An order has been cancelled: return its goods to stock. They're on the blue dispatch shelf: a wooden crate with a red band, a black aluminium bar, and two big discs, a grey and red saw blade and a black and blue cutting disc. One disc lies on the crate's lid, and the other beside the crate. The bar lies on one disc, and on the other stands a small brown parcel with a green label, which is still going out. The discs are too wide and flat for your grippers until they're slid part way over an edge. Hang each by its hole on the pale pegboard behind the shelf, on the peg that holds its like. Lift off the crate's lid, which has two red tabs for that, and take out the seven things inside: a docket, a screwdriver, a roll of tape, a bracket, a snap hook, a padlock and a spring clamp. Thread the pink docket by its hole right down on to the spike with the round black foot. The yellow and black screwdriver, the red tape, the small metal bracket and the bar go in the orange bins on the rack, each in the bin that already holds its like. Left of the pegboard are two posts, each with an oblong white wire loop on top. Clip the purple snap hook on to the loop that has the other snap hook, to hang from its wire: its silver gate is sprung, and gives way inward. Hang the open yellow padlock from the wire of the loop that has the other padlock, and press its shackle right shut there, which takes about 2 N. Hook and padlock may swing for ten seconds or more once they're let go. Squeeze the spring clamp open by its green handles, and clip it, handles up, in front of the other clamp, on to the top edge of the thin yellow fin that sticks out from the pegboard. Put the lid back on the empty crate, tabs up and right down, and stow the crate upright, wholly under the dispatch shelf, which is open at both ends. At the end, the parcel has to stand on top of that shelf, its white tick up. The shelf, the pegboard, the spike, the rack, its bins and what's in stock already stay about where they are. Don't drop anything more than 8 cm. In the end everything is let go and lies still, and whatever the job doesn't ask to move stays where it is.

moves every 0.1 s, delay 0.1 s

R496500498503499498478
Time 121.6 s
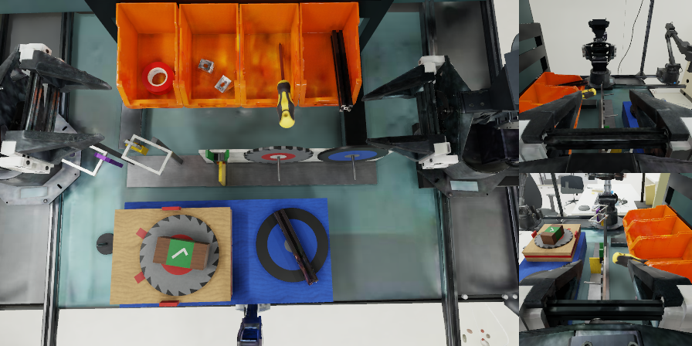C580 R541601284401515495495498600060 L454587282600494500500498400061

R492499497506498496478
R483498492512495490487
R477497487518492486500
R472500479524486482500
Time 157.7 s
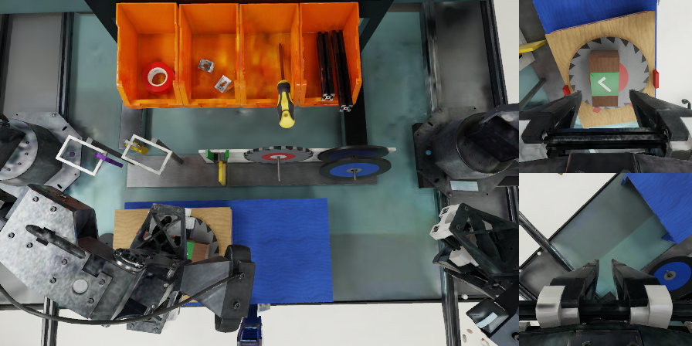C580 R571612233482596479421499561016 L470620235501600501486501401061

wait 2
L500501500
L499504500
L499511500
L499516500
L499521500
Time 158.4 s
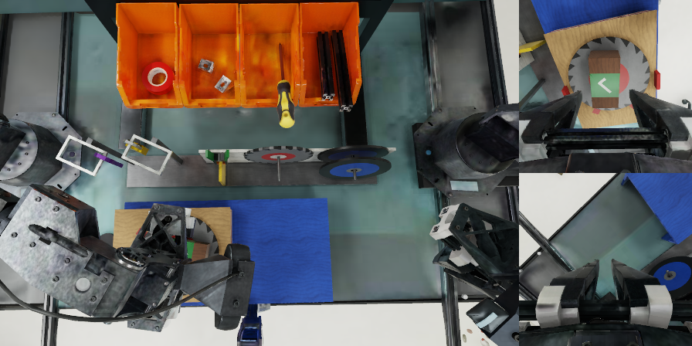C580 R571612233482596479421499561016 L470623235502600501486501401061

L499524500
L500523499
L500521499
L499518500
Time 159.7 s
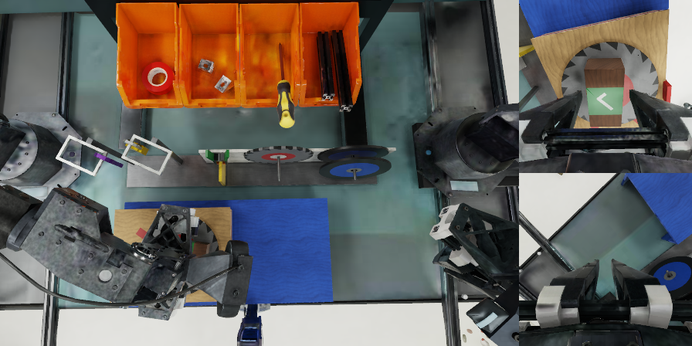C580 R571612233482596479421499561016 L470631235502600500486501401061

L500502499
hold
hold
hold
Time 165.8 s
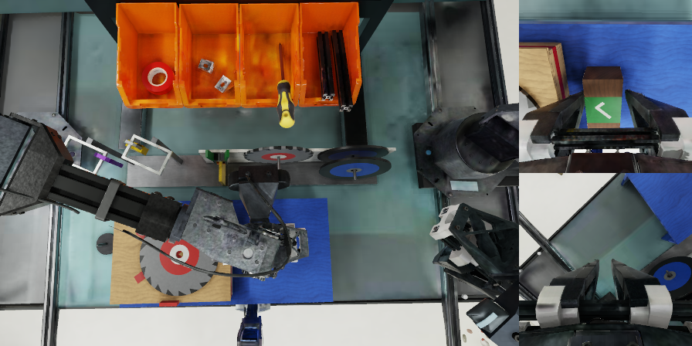C580 R571612233482596479421499561017 L503644241498600502600502505051

L501489492499501498500
L503480493498501497500
L503470496498503497500
L501462498499505497500
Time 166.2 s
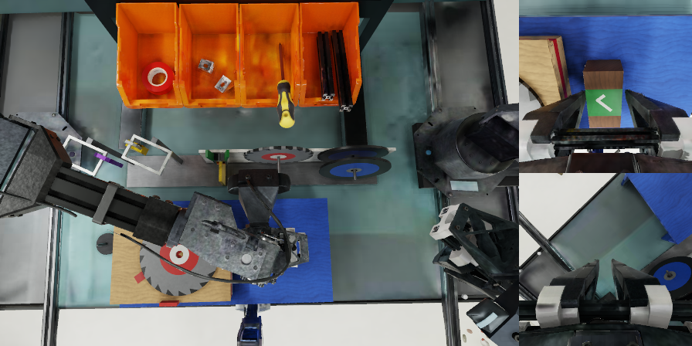C580 R571612233482596479421499561017 L503641239499600502600501503051

L494460498499522498500
L486463497500539499500
L482468496500552499500
L480469494499559498500
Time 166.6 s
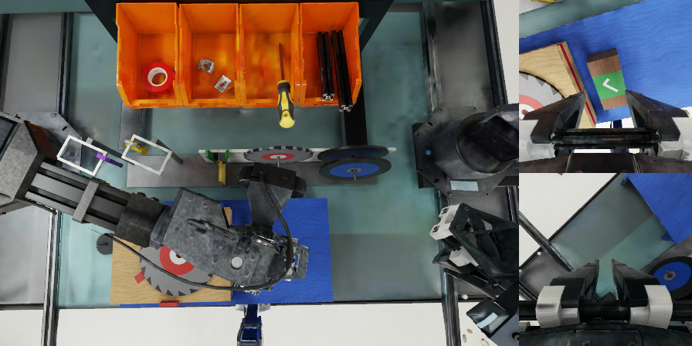C580 R571612233482596479421499561017 L501632239499600502595501470051

L478473494499561498500
L477475495500561499500
L477479495500559499500
L479482496500556499500
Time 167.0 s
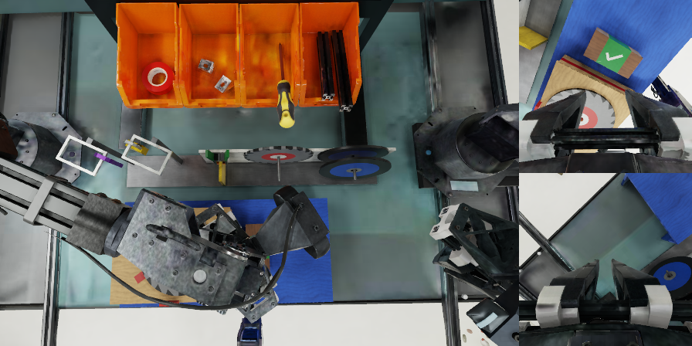C580 R571612233482596479421499561017 L492623236501600501537501407051

L486496496500537499500
L491509498500519500500
L497513499500507500500
L499511501
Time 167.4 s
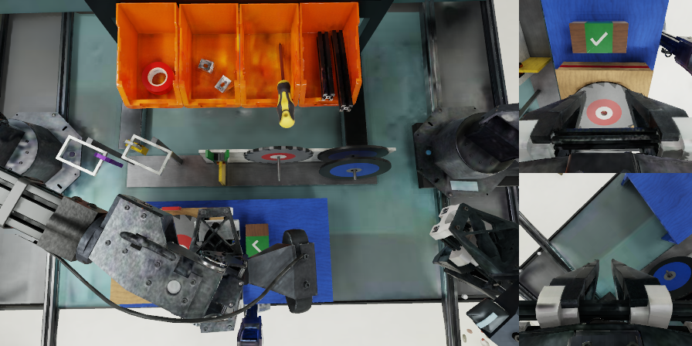C580 R571612233482596479421499561017 L488623235501600501505501400051

L500505500
L500503500
hold
hold
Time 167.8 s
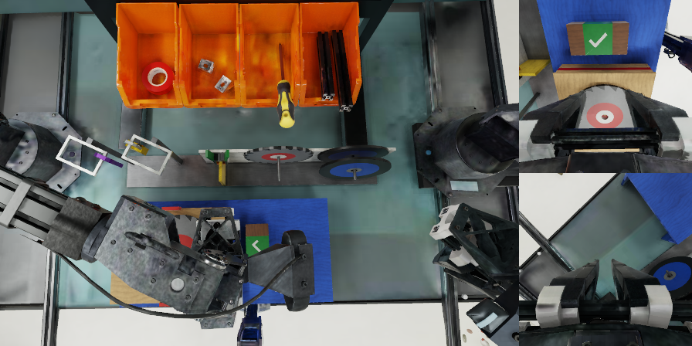C580 R571612233482596479421499561017 L488626235501600501504501400051

hold
hold
hold
hold
L499498500
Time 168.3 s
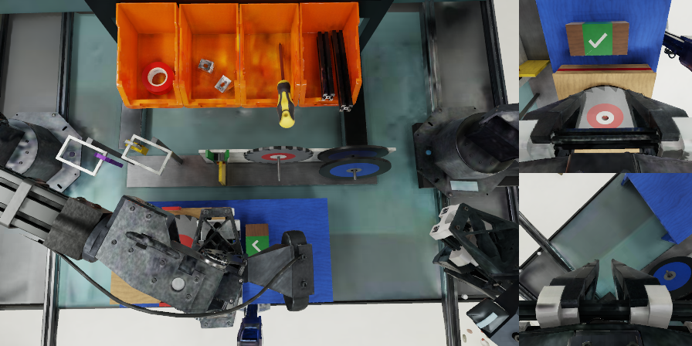C580 R571612233482596479421499561017 L488626235501600501504501400051

L500498500
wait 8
L500502500
L501505500
L501513500
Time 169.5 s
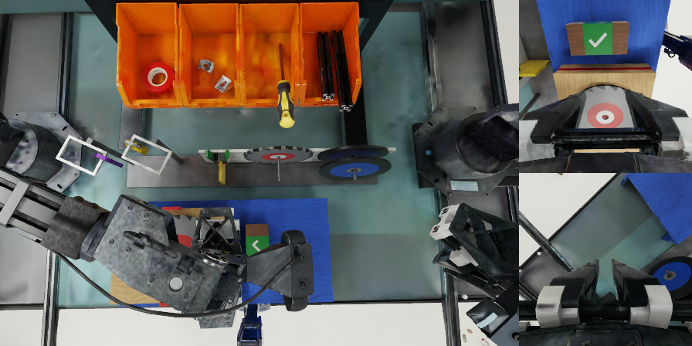C580 R571612233482596479421499561017 L488626235502600500504500400051

L501522501
L500526501
L500528501
L497525501
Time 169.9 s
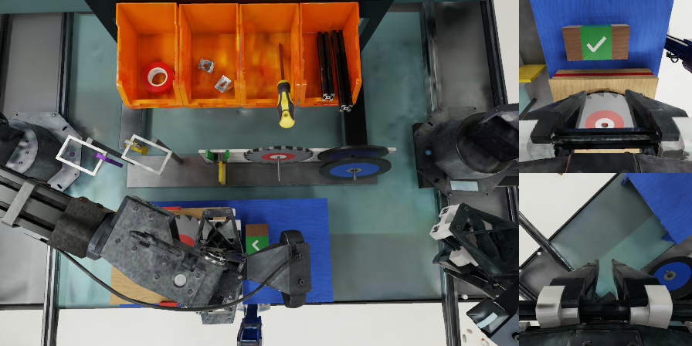C580 R571612233482596479421499561017 L488631234504600500503500400051

L494523501
L488517500
L484511500
L480505498
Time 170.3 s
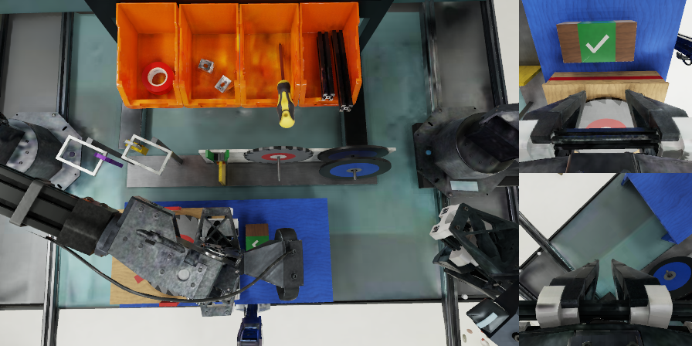C580 R571612233482596479421499561017 L486637235502600500503500400051

L479503498
L479502497
L478503498
L478504498
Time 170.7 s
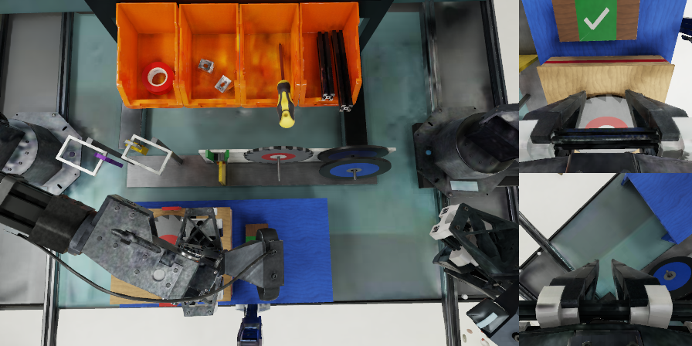C580 R571612233482596479421499561017 L479636235503600500503500400051

L478504498
L478504497
L478504498
L478505498
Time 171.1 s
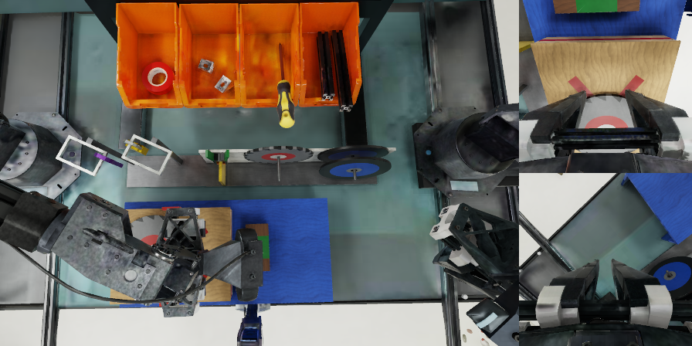C580 R571612233482596479421499561017 L472636235503600500503500400051

L478505498
L479506498
L482506498
L486506499
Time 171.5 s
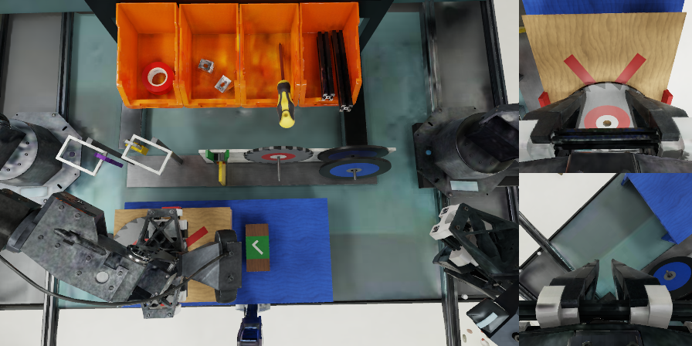C580 R571612233482596479421499561017 L466636234503600500503500400051

L490506499
L494506499
L496506499
L496506499
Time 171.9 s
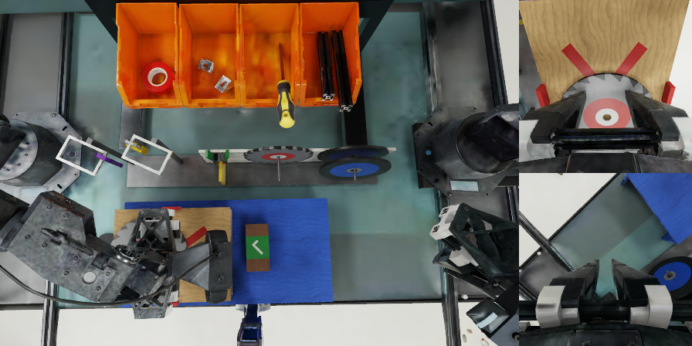C580 R571612233482596479421499561017 L464636234503600500503500400051

L497506499
L497506499
L497506499
L497506499
L498505499
L498505500
L498505500
L498505499
L498505500
L498505500
L498505499
L498505500
L498504500
L498505499
L500500499
L502496498500500500500
L504488498
